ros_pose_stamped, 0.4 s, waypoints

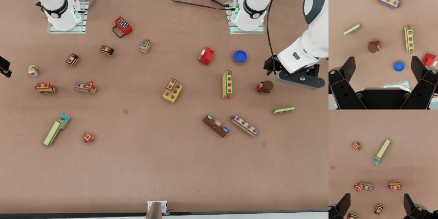R 564 -485 441, 1 2 -100, -4 -100 -3, 88. L 533 445 359, -8 9 -99, -31 -95 -6, 88. Camera 885 16 1050, -32 2 -95, 1 100 2
right_pose: {position: {x: 0.5642, y: -0.4854, z: 0.4414}, orientation: {x: -1.000, y: 0.021, z: -0.007, w: 0.013}}
right_gripper: {position: 0.0882}
left_pose: {position: {x: 0.5328, y: 0.4452, z: 0.3592}, orientation: {x: -0.986, y: 0.155, z: 0.047, w: 0.039}}
left_gripper: {position: 0.0882}

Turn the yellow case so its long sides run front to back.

left_pose: {position: {x: 0.5209, y: 0.2923, z: 0.2645}, orientation: {x: -0.978, y: 0.193, z: 0.074, w: 0.024}}
